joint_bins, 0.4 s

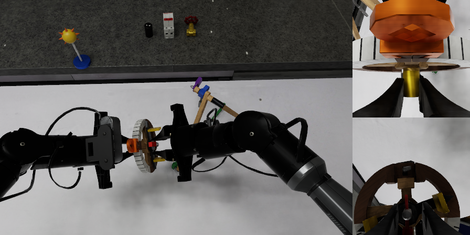R joints 33 91 -72 42 52 93, 289 7 217, 18 69 -71, -95 -6 -30, 21. L joints -17 83 -57 -55 48 108, 293 65 209, 29 -71 -64, -93 -6 -35, 16. Camera 91 -23 710, 48 -2 -88, -5 -100 0

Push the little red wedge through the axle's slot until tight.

125 126 127 125 134 129 55 127 128 127 129 128 126 0
